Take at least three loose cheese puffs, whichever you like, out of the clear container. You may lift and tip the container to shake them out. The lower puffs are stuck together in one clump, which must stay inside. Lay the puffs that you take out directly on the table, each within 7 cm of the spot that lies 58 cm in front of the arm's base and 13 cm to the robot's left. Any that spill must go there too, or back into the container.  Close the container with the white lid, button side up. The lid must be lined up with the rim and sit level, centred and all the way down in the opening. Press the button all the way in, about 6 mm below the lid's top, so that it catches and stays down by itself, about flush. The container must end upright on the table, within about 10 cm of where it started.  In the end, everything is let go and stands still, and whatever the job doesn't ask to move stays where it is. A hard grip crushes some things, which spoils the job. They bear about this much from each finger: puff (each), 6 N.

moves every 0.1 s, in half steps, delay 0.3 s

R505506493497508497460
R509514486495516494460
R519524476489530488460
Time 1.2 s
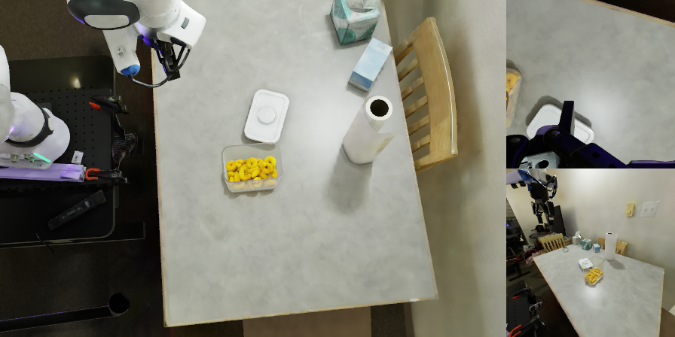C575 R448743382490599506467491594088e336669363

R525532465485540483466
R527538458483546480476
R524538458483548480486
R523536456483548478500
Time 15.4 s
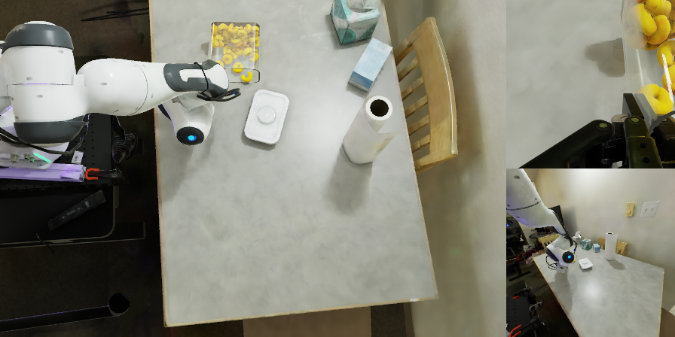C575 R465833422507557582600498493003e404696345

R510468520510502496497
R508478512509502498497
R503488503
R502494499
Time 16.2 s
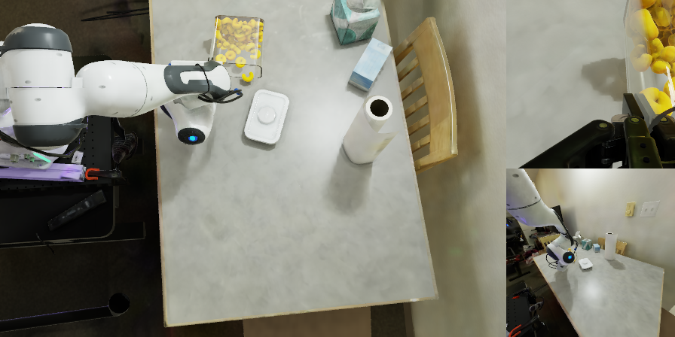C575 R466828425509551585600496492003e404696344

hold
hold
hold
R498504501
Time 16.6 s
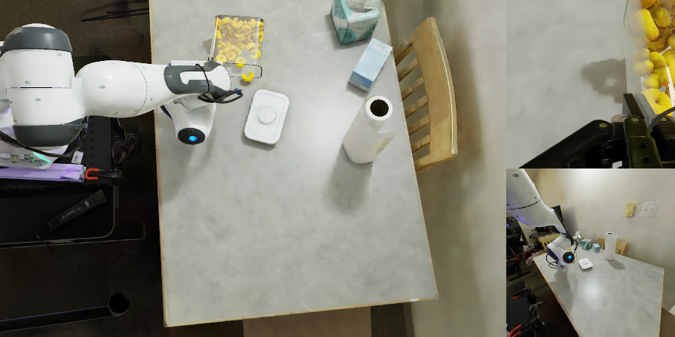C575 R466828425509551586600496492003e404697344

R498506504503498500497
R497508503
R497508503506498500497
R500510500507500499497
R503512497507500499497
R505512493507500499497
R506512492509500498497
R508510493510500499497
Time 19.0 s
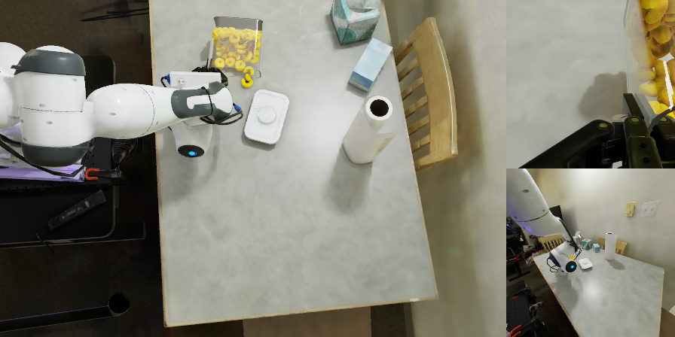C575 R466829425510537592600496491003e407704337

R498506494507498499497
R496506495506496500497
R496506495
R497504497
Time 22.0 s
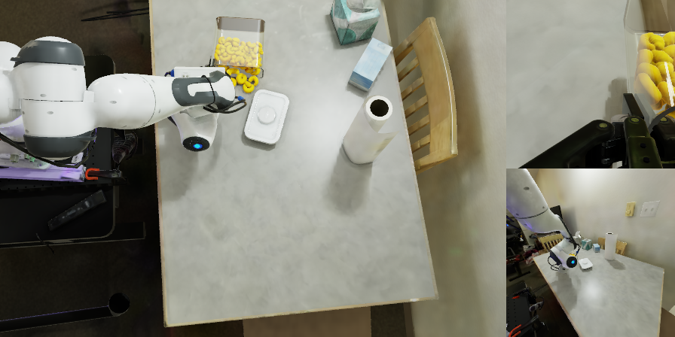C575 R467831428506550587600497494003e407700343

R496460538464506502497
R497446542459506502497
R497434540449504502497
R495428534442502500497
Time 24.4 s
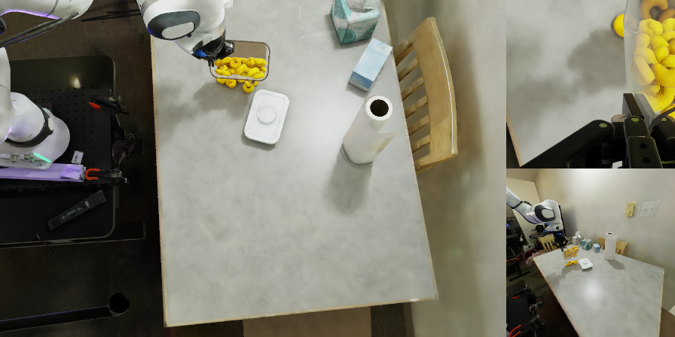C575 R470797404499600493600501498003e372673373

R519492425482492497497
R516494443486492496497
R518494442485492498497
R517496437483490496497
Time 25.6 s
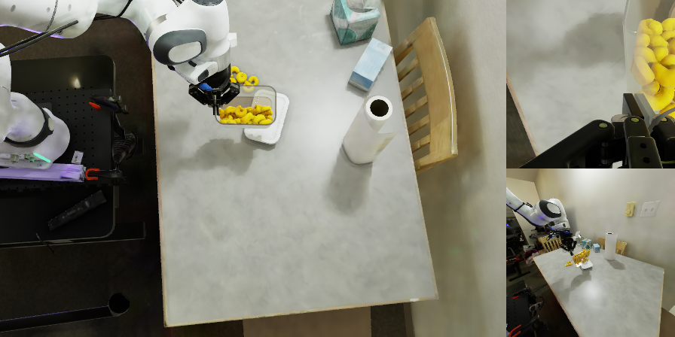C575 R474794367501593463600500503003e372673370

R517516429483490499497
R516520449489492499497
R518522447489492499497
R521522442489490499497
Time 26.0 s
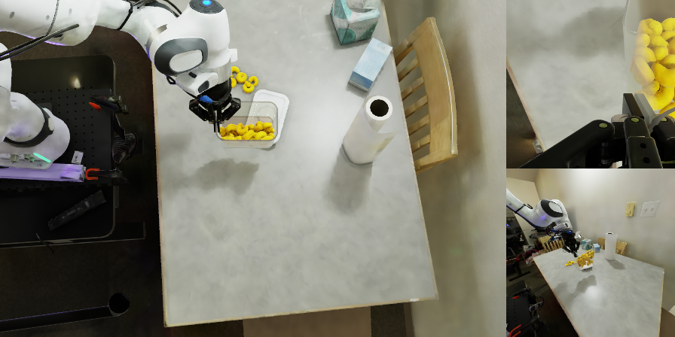C575 R475793355502589454600500504003e373673368

R523522432489490499497
R522522449494490500497
R523540456500490500497
R528556462504490499497
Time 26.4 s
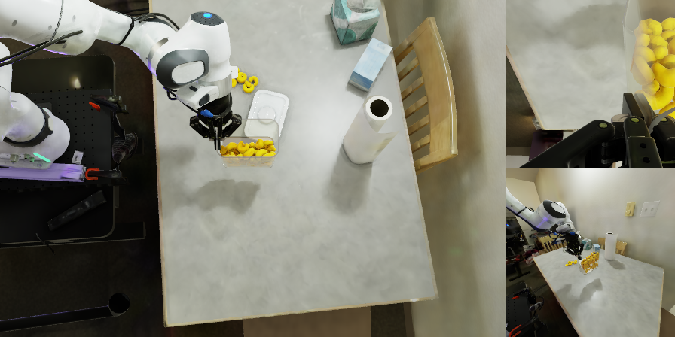C575 R475793342502584446600500504003e374673367

R527556479506488498497
R526568493506488498497
R524574509506488498497
R521576518507490499497
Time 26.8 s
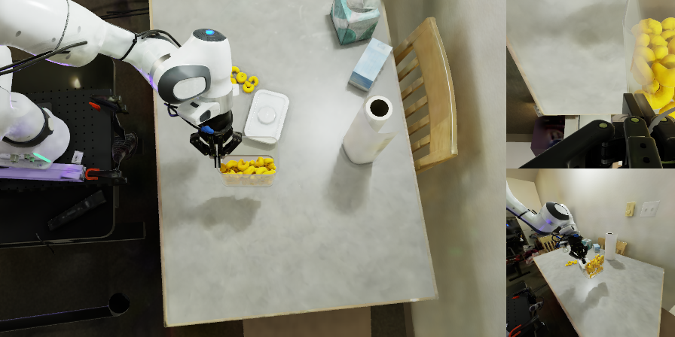C575 R475795334501583444600501503003e376674366

R520562523507490499497
R521556521509490498497
R523548520507490496497
R524546519507490496497
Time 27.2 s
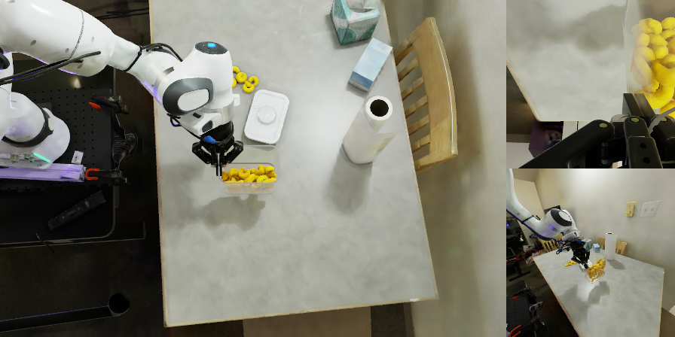C575 R476803331501583444600502504003e381676365

R521540518506490498497
R520540520506490498497
R521540521506490498497
R523542520507490496497
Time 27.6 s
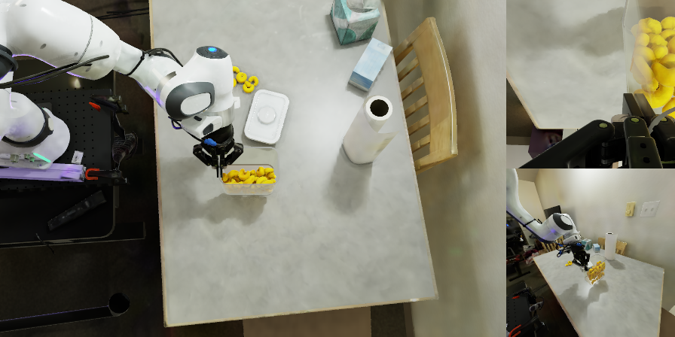C575 R476807331501583444600501504003e383677365

R521542521509490498497
R521542521509490498497
R521534521507490499497
R521530521506490498497
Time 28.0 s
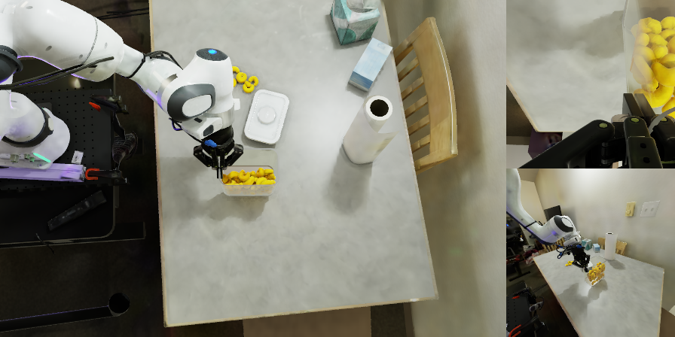C575 R476809331501582443600501504003e385678365

R523526520506490498497
R524524521507490496497
R524522521507490496497
R524522521507490496497
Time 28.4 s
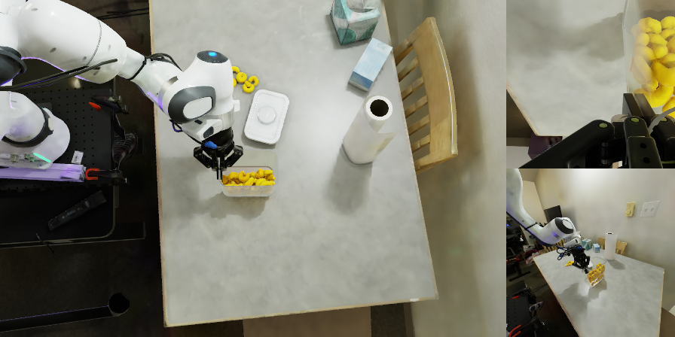C575 R476811331501582443600501504003e386679365

R519520518504492499497
R512514511503494500497
R507508508
R502508506
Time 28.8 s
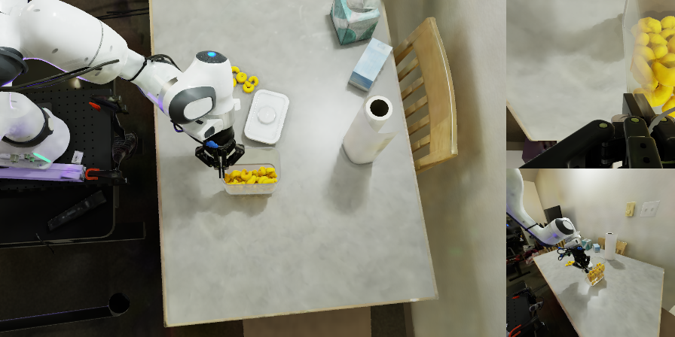C575 R478813333504584445600500506003e387679365

R501508504
R500508503
R498508504
R497508503
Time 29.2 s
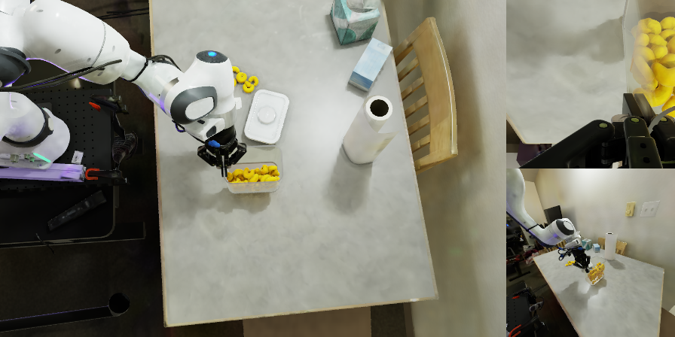C575 R479813333505584446600499507003e387679365

R497508503
R497508503
R497508503
R497508503
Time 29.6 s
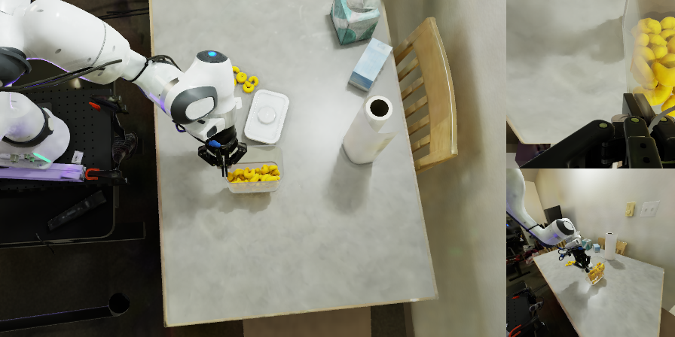C575 R479813333505584446600499508003e387679365

R497508503
R497508503
R497508503
R497508503
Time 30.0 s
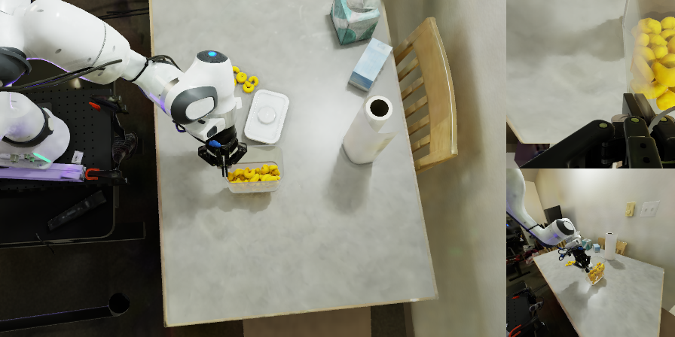C575 R479813333505584446600499508003e388679365

R497508503
R497508503
R497508503
R497508503
R497508503
R497508503501500502540
R497508503501500502540
R496506501501502502540
R496498498500502500540
R499488498500502500537
R499486498500502500527
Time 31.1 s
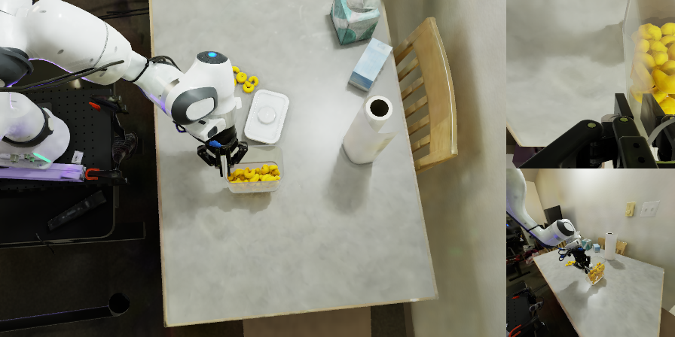C575 R479815334505584446600500509025e388680365

R497488497500502500517
R493490498500502500508
R493490498
R492492499
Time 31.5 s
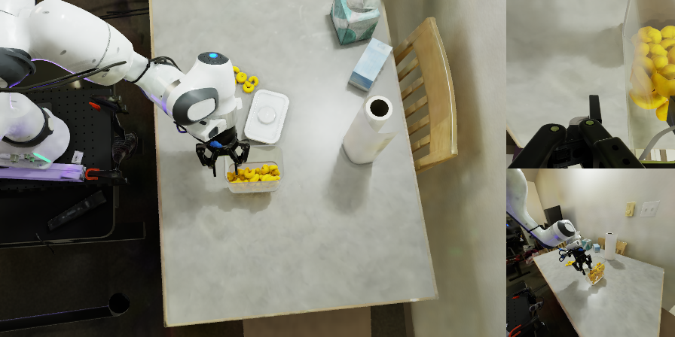C575 R479815334505584446600500509062e389680365

R492494499
R490496498
R489498499
R492500499
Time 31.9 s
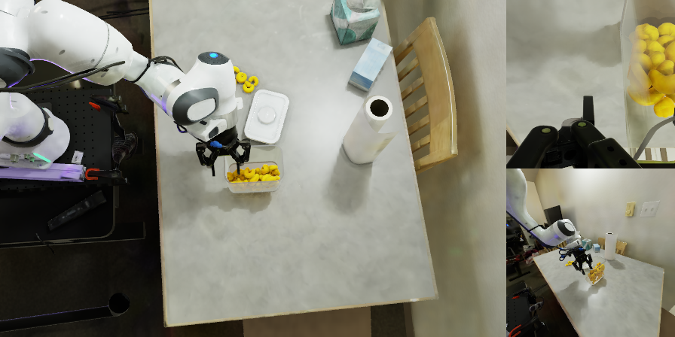C575 R480814334505584446600499508062e389680365

R493500501
R495476504
R498452507
R506420519501496502500
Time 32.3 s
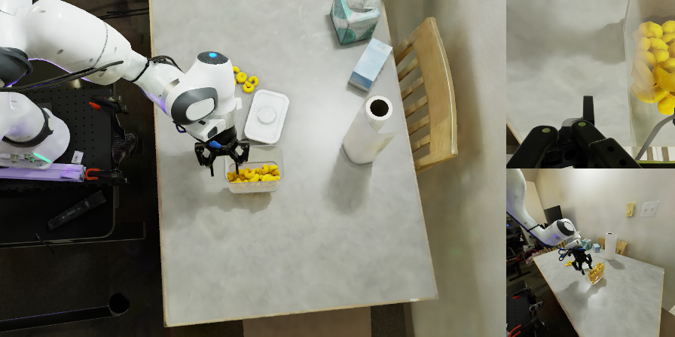C575 R479814334504584446600500508062e387679365

R509396532504490502500
R522414550508476506500
R533440562514466509500
R541470568516458512500
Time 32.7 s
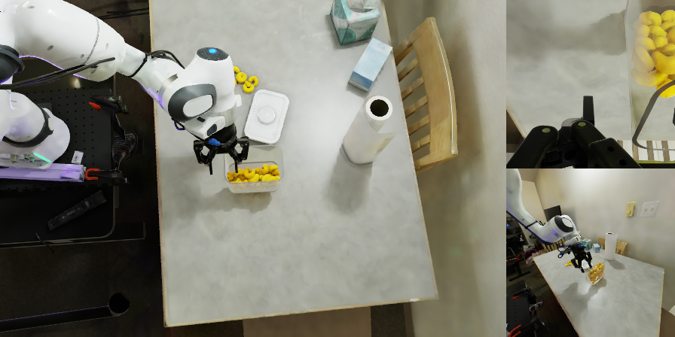C575 R479805335504585447600501509062e383677365

R548490570516454515500
R559496570518452514500
R566498572519452513500
R571500571521450511500
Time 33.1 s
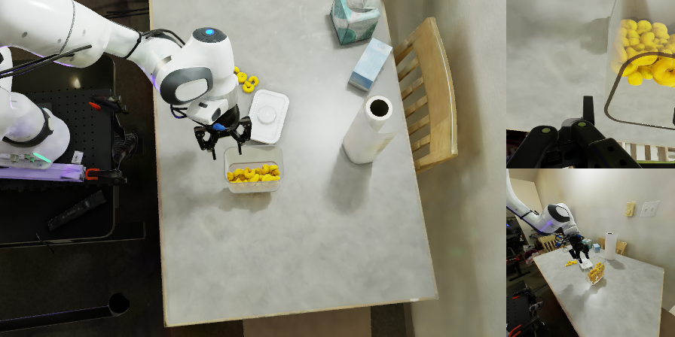C575 R482797344508589455596506528062e377674366

R575502570522450513500
R577506566522450513500
R579508566521452511500
R580516563521452511500
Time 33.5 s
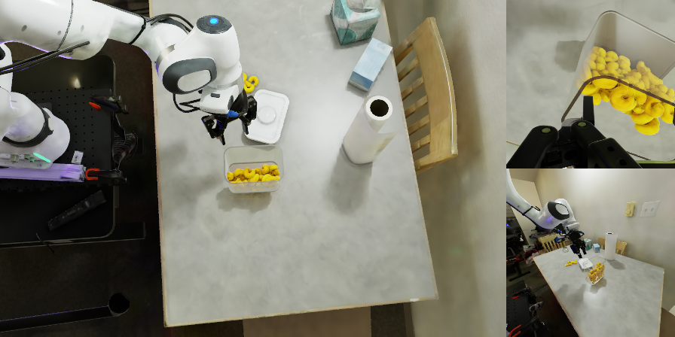C575 R486794354510593465586510549062e378675367

R578524565519452513500
R575538562520452514500
R573550561520454514500
R567564553519456515500
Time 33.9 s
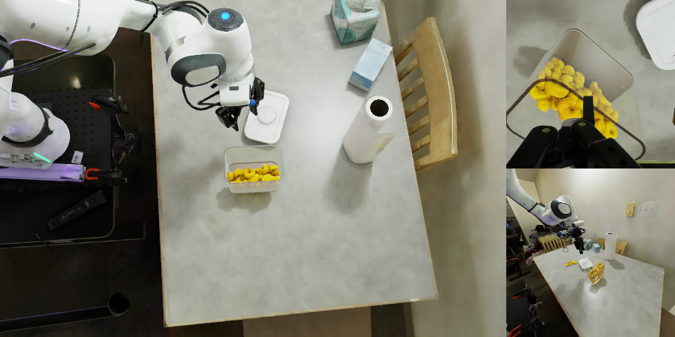C575 R493793365510597477570509571062e381676367

R561570545516462515500
R554568535513468512500
R545550521509480508500
R540542518509484508500
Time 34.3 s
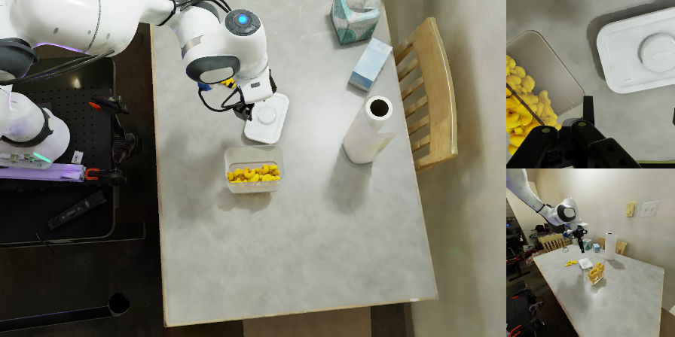C575 R499798374507599489550506587062e389680367

R537536515508486506500
R534534515508488506500
R533534513507490505500
R530532513507492505500
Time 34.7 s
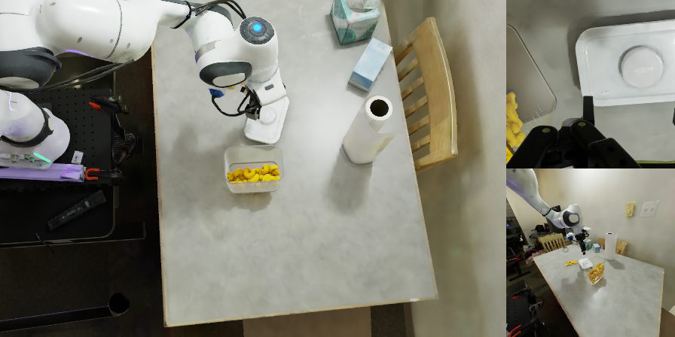C575 R503805379503600494536504593062e396685366

R529532512507494505500
R528530510507494505500
R528530507507494505500
R527526506505496503500
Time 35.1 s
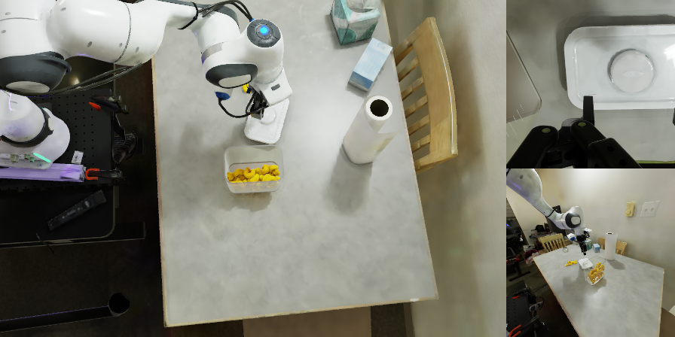C575 R505808381502600497530503595062e399688365

R524522503
R523518501
R521514500
R520514498
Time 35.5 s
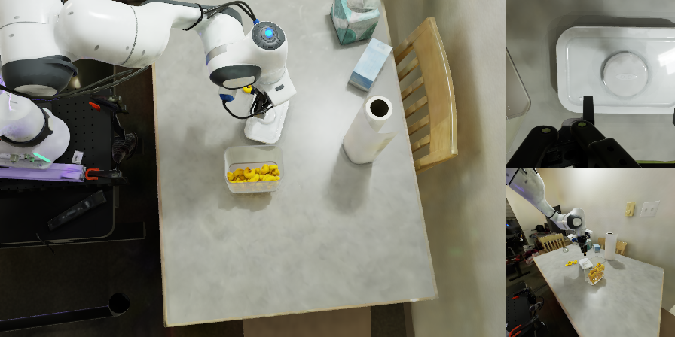C575 R506810382500600498527502596062e401689365

R520514498
R517514498
R513510499
R507506499
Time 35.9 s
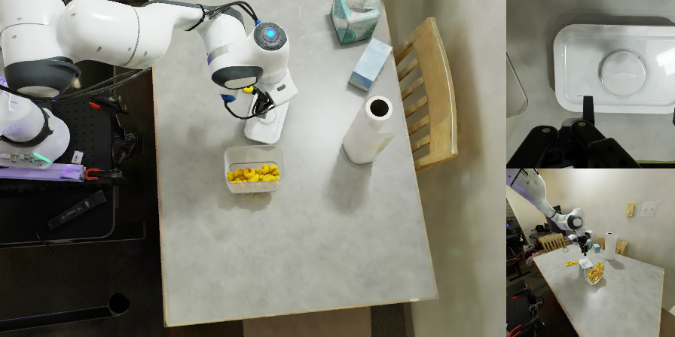C575 R507810382500600499527501596062e402691365

hold
hold
R497496500
R497496500
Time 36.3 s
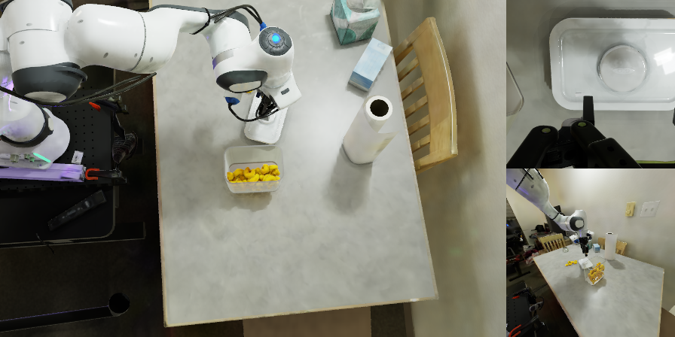C575 R509812382500600500527500596062e404692364

R496498498
R496498498
R496498498
R496498498
R496498498
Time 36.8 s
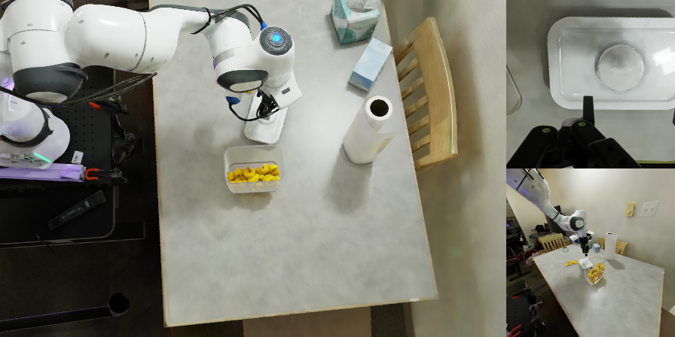C575 R509812382500600500527500596062e404693364

R496498498
R496498498
R496498498
R496498498
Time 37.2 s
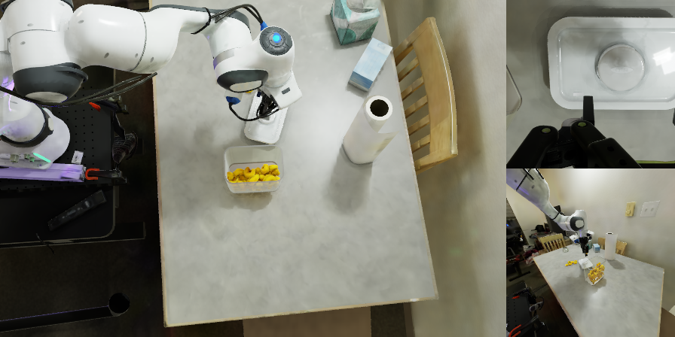C575 R509812382500600500527500596062e404693364

R496498498
R496498498
R496498498
hold
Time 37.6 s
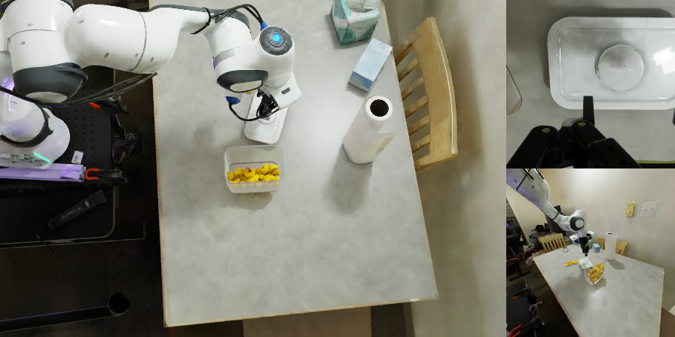C575 R509812382500600500528500596062e404692364

hold
hold
hold
hold
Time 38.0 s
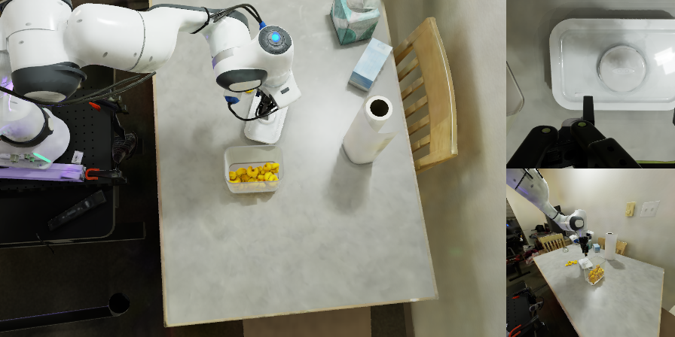C575 R508812382500600500528500596062e404692364

hold
hold
hold
hold
